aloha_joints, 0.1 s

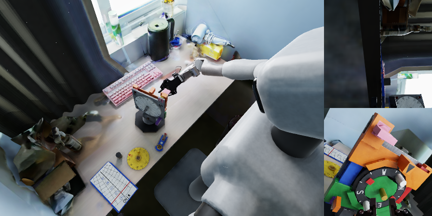R joints 45 40 -69 -54 55 -61 68, 436 -82 143, -3 100 2, 84 1 54, 18. L joints 58 22 -14 -83 -102 18 -61, 183 392 1, 99 -14 0, 0 0 100, 17. Camera 91 256 798, 37 -36 -85, -69 -72 0
[1.011, 0.383, -0.238, -1.457, -1.788, 0.322, -1.070, 0.24, 0.789, 0.695, -1.209, -0.947, 0.955, -1.072, 1.183, 0.26]

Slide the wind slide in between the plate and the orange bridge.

[0.996, 0.383, -0.237, -1.467, -1.792, 0.320, -1.049, 0.22, 0.789, 0.695, -1.209, -0.947, 0.955, -1.072, 1.183, 0.26]
